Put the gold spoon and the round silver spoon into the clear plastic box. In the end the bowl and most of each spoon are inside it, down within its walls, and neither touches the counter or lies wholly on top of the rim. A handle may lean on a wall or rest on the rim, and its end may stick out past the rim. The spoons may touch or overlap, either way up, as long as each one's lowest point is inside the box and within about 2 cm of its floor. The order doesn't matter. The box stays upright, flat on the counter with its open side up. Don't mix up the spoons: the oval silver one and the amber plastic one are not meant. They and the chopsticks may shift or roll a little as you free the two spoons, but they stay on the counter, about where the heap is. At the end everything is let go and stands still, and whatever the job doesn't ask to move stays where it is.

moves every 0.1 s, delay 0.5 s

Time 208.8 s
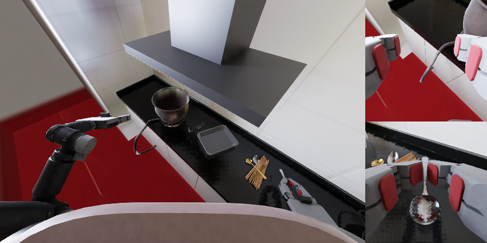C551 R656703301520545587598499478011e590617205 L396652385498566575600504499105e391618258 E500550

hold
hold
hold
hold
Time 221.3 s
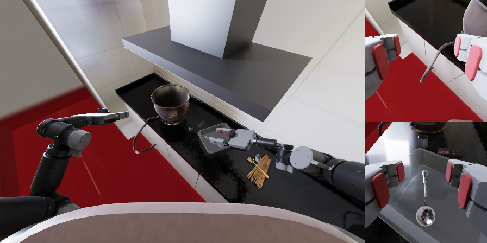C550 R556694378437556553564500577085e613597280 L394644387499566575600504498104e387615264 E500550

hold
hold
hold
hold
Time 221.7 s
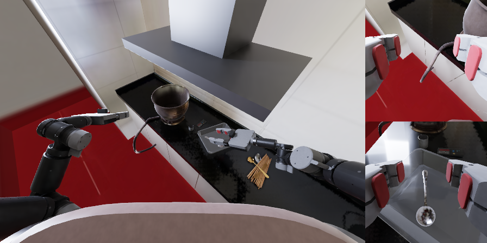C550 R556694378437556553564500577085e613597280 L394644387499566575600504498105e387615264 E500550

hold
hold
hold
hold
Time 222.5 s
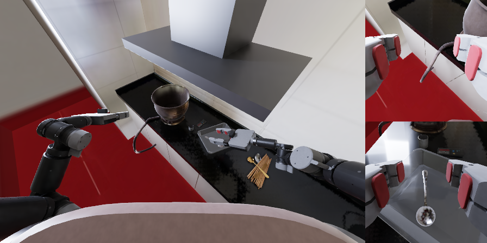C550 R556694378437556553564500577085e613597280 L394644387499566575600504498105e387615264 E500550

R525499493501507507500e504521477
R538500487501509507500e505524470
R550501480501510506500e506526464
R562504471501510504500e508524459
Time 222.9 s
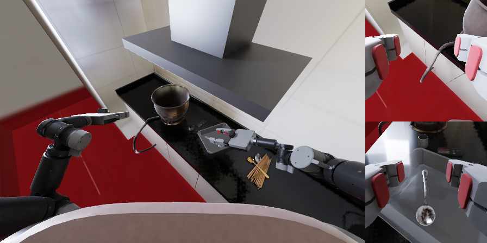C550 R557693379436554554565501576085e613598278 L394644387499566575600504498104e387615264 E500550

R570505461501510502500e509522455
R573506449499509499500e507519452
R574505441498508497500e505515451
R570503436498507494500e505510453
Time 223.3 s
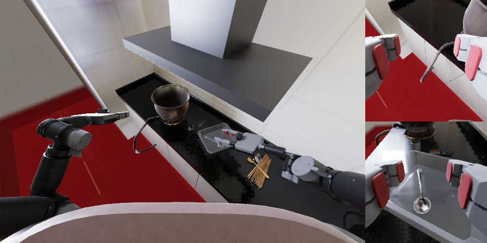C550 R569692375437547562572506569085e614606269 L394644387499566575600504498106e387615264 E500550

R563501435497505493500e503507455
R552501438495503492500e504503461
R542500446495502493500e502501468
R529498460496502495500e502499477
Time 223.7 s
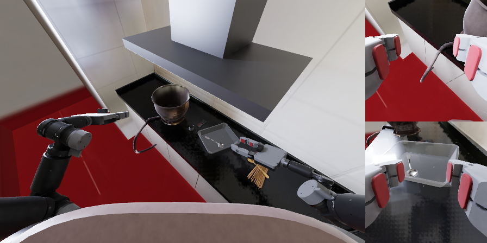C550 R597693357445545570581507559085e617615250 L394644387499566575600504498105e387615264 E500550

R518499474497501496500e500499485
R508501489e500499495
R503501497
hold
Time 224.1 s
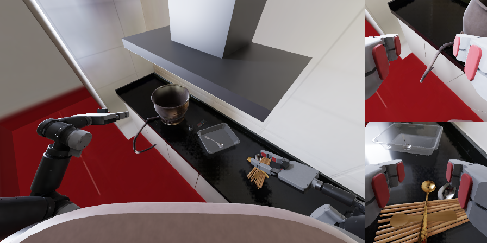C550 R621692331454553571585501553085e618618233 L394644387499566575600504498105e387615264 E500550

hold
hold
hold
hold
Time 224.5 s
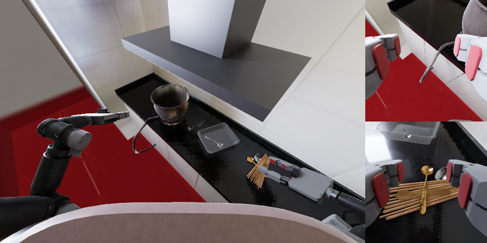C550 R626692322457557570585499552085e618618228 L394644387499566575600504498105e387615264 E500550

hold
hold
hold
hold
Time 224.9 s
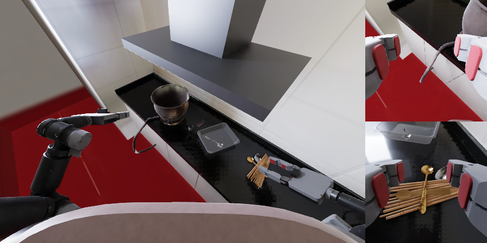C550 R627692322457557570585499552085e618618228 L394644387499566575600504498104e387615264 E500550

hold
hold
hold
hold
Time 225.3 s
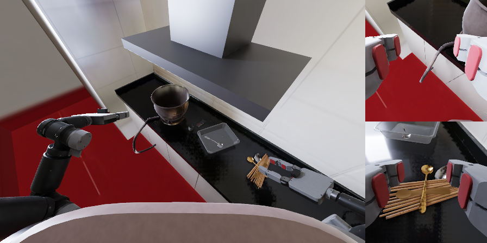C550 R627692322457557570585499552085e618618228 L394644387499566575600504498106e387615264 E500550

hold
hold
hold
hold
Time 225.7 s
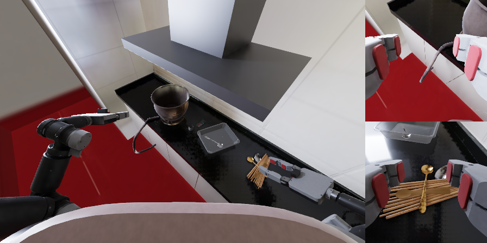C550 R627692322457558570585499552085e618618228 L394644387499566575600504498106e387615264 E500550

hold
hold
hold
hold
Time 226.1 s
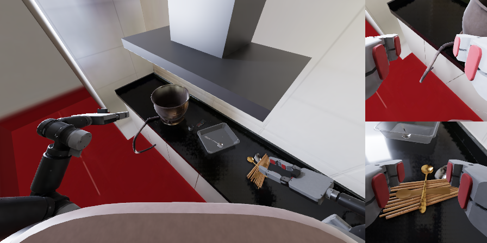C550 R627692322458558570585499552085e618618228 L394644387499566575600504498105e387615264 E500550

hold
hold
hold
hold
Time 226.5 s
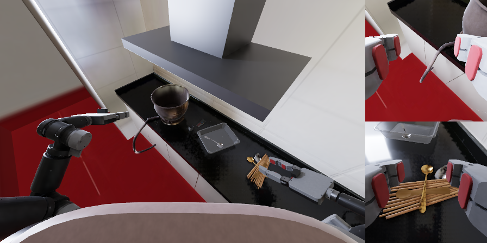C550 R627692322458558570585499552085e618618228 L394644387499566575600504498104e387615264 E500550

hold
hold
hold
hold
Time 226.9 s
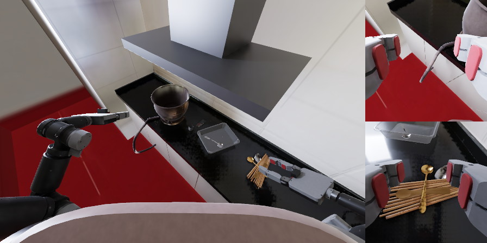C550 R627692322458558570585499552085e618618228 L394644387499566575600504498105e387615264 E500550

hold
hold
hold
hold
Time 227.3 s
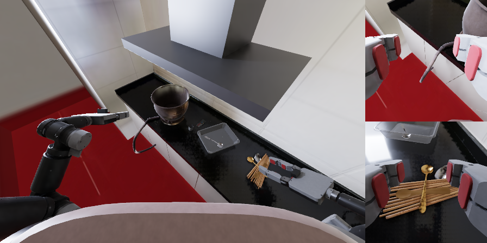C550 R627692322458558570585499552085e618618228 L394644387499566575600504498105e387615264 E500550

hold
hold
hold
hold
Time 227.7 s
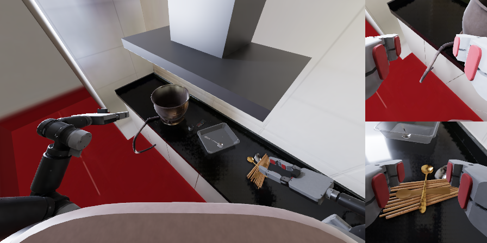C550 R627692322458558570585499552085e618618228 L394644387499566575600504498105e387615264 E500550

hold
hold
hold
hold
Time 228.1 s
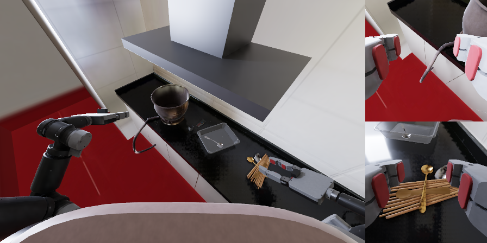C550 R627692322458558570585499552085e618618228 L394644387499566575600504498105e387615264 E500550

hold
hold
hold
hold
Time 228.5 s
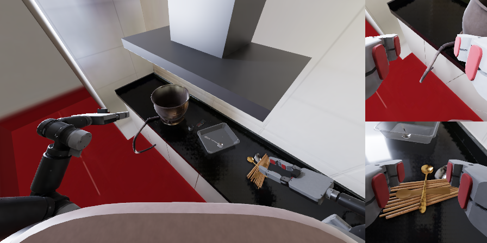C550 R627692322458558570585499552085e618618228 L394644387499566575600504498105e387615264 E500550

hold
hold
hold
hold
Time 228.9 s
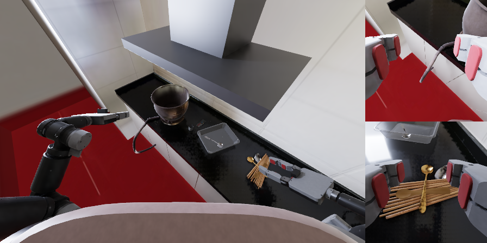C550 R627692322458558570585499552085e618618228 L394644387499566575600504498106e387615264 E500550

hold
hold
hold
hold
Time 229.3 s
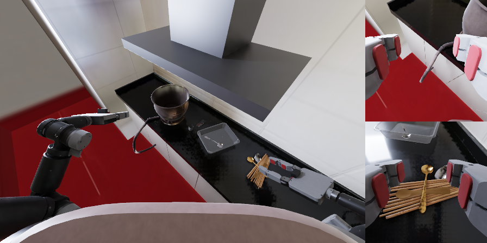C550 R627692322458558570585499552085e618618228 L394644387499566575600504498105e387615264 E500550

hold
hold
hold
R498505503501501501460
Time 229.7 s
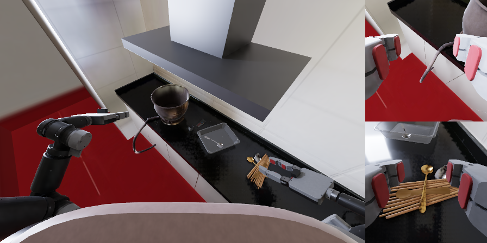C550 R627692322458558570585499552085e618618228 L394644387499566575600504498105e387615264 E500550

R497509505503502502460
R496510504503502502484
R496511505503503502481
R495511505503503502500
R496511505503502502506
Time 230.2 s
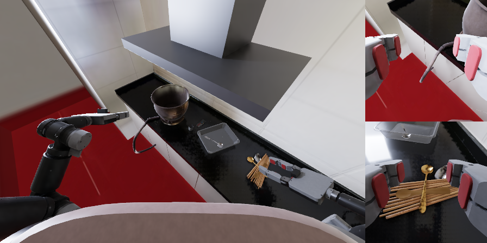C550 R627693322458557570585499552064e618618228 L394644387499566575600504498105e387615264 E500550

R496510505503502502500
R497510505503503502500
R497511503
R499511502
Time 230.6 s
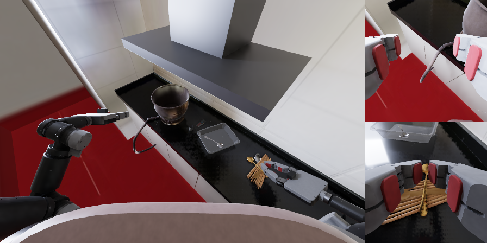C550 R625697323459553574587499549023e618618229 L394644387499566575600504498105e387615264 E500550

R500511502
R500512501
R500509500
R500506501
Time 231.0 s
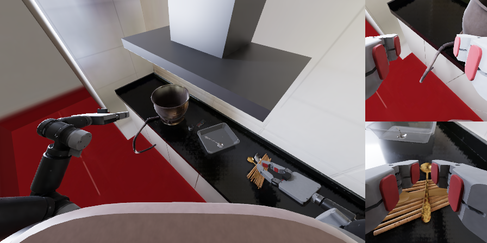C550 R624703325460549578589500546026e620617232 L394644387499566575600504498105e387615264 E500550

R500505501
R499505500
R501502500
R500501500
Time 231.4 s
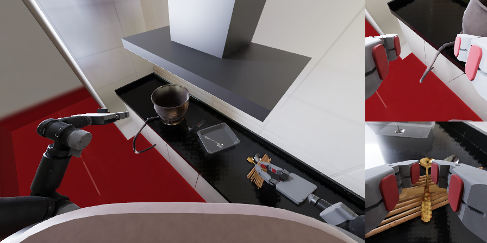C550 R623707325460549578589499546026e624615235 L394644387499566575600504498105e387615264 E500550

R500500500500500501485
R500500500500500501486
hold
hold
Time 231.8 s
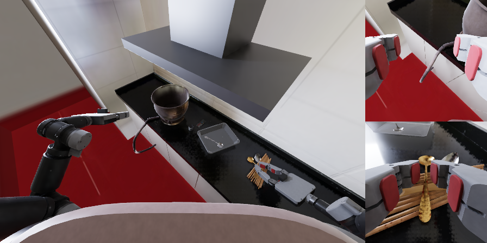C550 R624709326460548578589499546026e629612238 L394644387499566575600504498106e387615264 E500550

hold
hold
hold
hold
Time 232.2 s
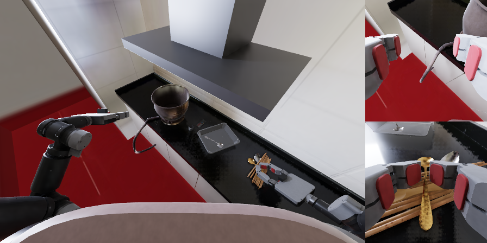C550 R624709326460548578589500546011e631611239 L394644387499566575600504498105e387615264 E500550

hold
hold
hold
hold
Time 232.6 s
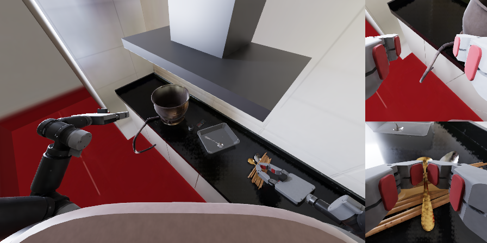C550 R624709326460548578589500545011e631611239 L394644387499566575600504498105e387615264 E500550

hold
hold
hold
hold
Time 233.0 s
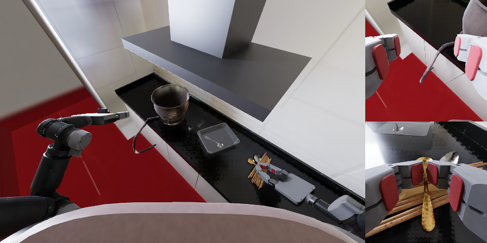C550 R624709326460548578589500545011e631611240 L394644387499566575600504498105e387615264 E500550

hold
hold
hold
hold
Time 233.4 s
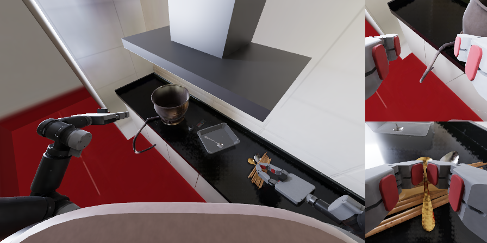C550 R624709326460548578589500545011e631611240 L394644387499566575600504498105e387615264 E500550

R500497500
R500495500
R500491500e476515480
R501488501e469519476
R496488498
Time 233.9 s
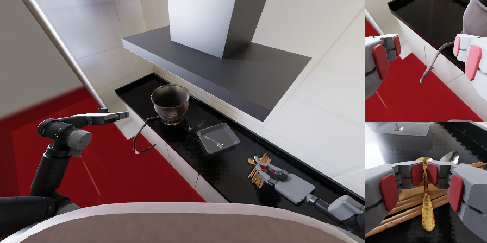C550 R624709326460548578589500545011e631611239 L394644387499566575600504498105e387615264 E500550

R499488499
R500488500
R500488499
R500488499
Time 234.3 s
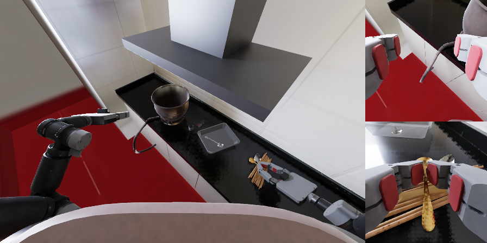C550 R624707327460548578589500545011e627614236 L394644387499566575600504498105e387615264 E500550

R500488500
R500488500
R500488500
R500488500
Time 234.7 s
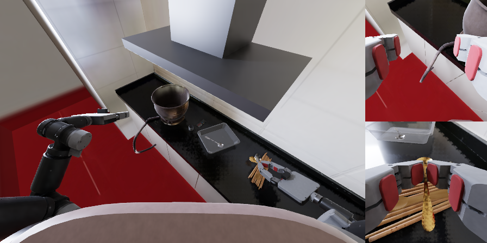C550 R624702326460548578589500546011e620617231 L394644387499566575600504498106e387615264 E500550

R500488500
R500493500
hold
hold
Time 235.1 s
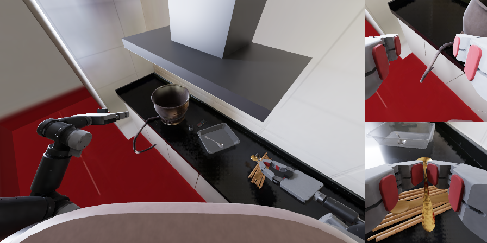C550 R624697326460548578589500546011e617618228 L394644387499566575600504498105e387615264 E500550

hold
hold
hold
hold
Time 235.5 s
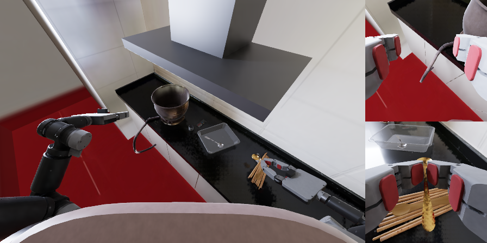C550 R624693326460548578589500546011e615619227 L394644387499566575600504498105e387615264 E500550

hold
hold
hold
hold
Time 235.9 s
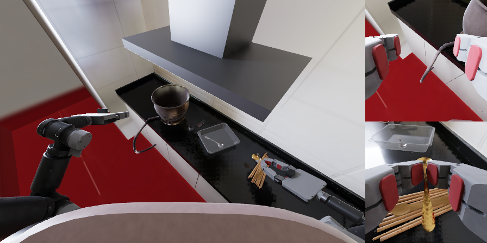C550 R624693326460548578589500546011e615619227 L394644387499566575600504498105e387615264 E500550

hold
hold
hold
hold
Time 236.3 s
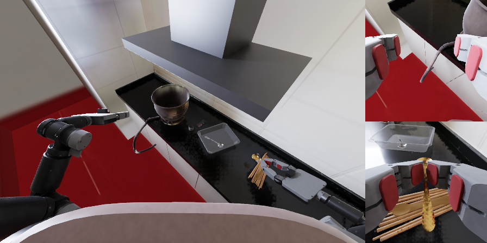C550 R624693326460548578589500546011e615619227 L394644387499566575600504498105e387615264 E500550

hold
hold
hold
hold
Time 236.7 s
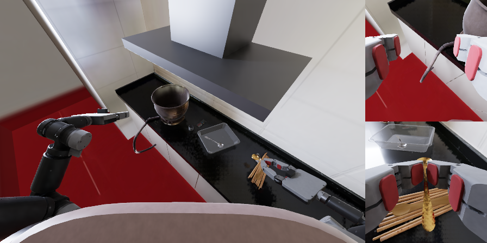C550 R624693326460548578589500546011e615619227 L394644387499566575600504498106e387615264 E500550

hold
hold
hold
hold
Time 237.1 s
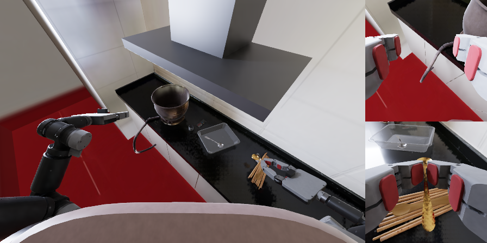C550 R624693326460548578589500546011e615619227 L394644387499566575600504498106e387615264 E500550

hold
R498500502e500500501
R494500509500499500500e501500504
R488500520500498501500e503499509
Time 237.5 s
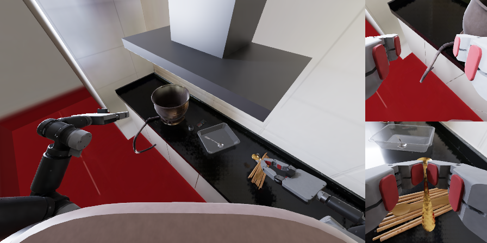C550 R624693326460548578589500546011e615619227 L394644387499566575600504498105e387615264 E500550

R481501528500497502500e505499513
R475499536500496502500e505499517
R469499541500495502500e505498521
R464498545500495502500e505497524
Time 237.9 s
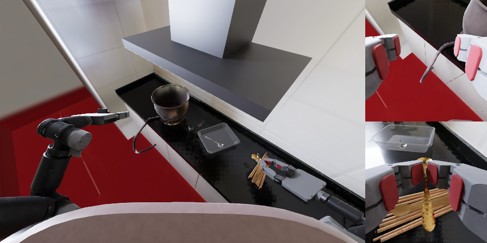C550 R623693327460548578589500546011e615619227 L394644387499566575600504498105e387615264 E500550

R461497546499495502500e504497525
R458495546499495501500e504496527
R457495545499495500500e503495528
R456495542499494499500e503493529
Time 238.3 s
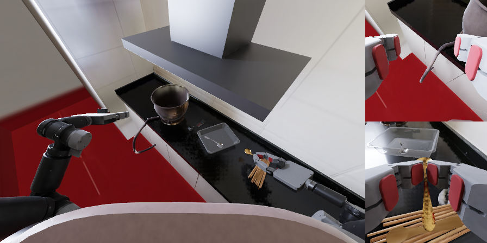C550 R615694340455548576587502550011e616618233 L394644387499566575600504498105e387615264 E500550

R458494538499494498500e502492528
R461494534499495497500e500492526
R464495530499496497500e499492523
R469495525500497497500e499492521
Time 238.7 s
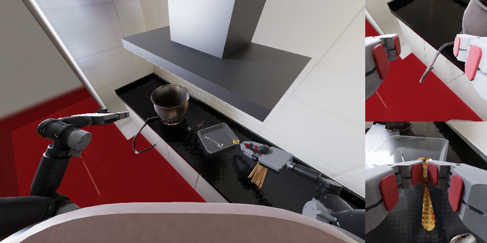C550 R599693359449548572583505555011e618617244 L394644387499566575600504498106e387615264 E500550

R474496520500497496500e499492518
R480497516500498496500e499493516
R486497512500498497500e499494512
R491498506e500495508
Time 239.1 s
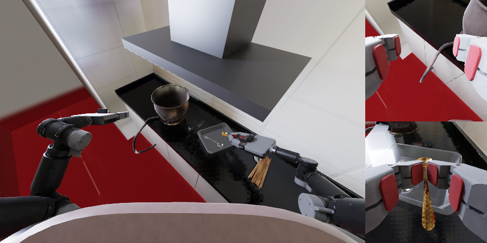C550 R583691375446551567579503561011e619613255 L394644387499566575600504498105e387615264 E500550

R497498503e500498503
hold
hold
hold
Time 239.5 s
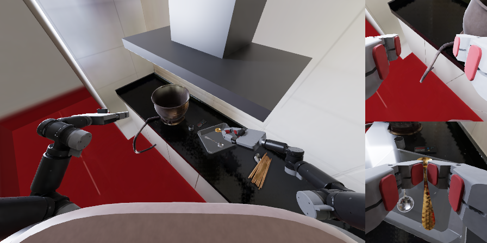C550 R573691383447554565577500564011e619611262 L394644387499566575600504498105e387615264 E500550

hold
hold
hold
hold
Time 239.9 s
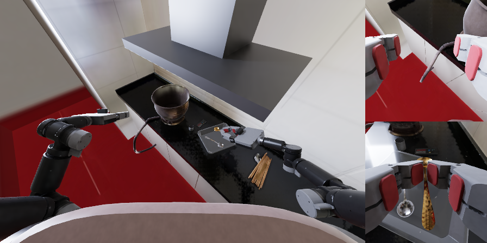C550 R571690385447555564577499564011e619610264 L394644387499566575600504498105e387615264 E500550

hold
hold
hold
hold
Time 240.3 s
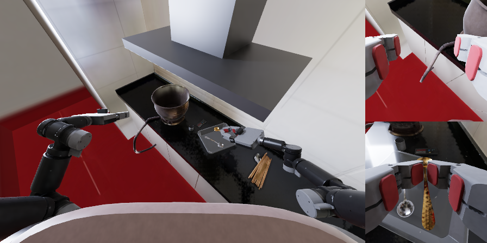C550 R571690385447555564577499564011e619610264 L394644387499566575600504498105e387615264 E500550

hold
hold
hold
hold
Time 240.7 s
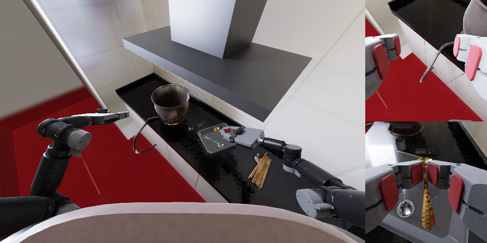C550 R571690385447555564577499564011e619610264 L394644387499566575600504498106e387615264 E500550

hold
hold
hold
hold
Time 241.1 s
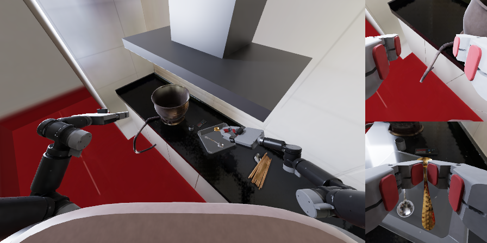C550 R572690385447555564577499564011e619610264 L394644387499566575600504498105e387615264 E500550

hold
hold
hold
hold
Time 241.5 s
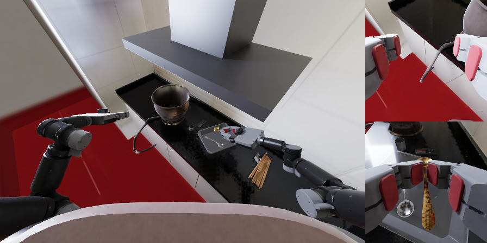C550 R572690385447555564577499564011e619610264 L394644387499566575600504498105e387615264 E500550

hold
R497504499
R495509498
R494510498
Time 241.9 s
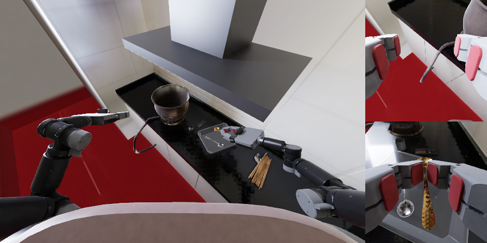C550 R572690385447555564577499564011e619610264 L394644387499566575600504498105e387615264 E500550

R494510498
R494510498
R494510498
R496510499
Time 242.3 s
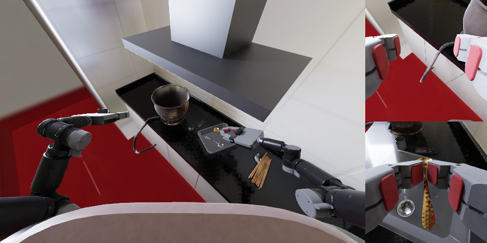C550 R571691384446555564576499564011e618610264 L394644387499566575600504498106e388615264 E500550

R498511499
R499511500
R499511500
R499510501
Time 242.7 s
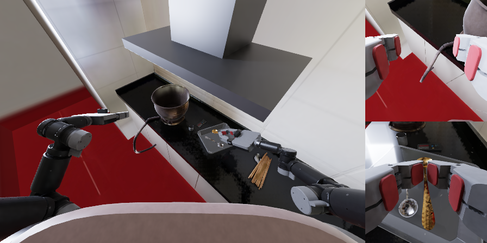C550 R568696383446555564576499564011e615610266 L394644387499566575600504498105e388615264 E500550

R499510501
R499509500
R500509500
R500507500
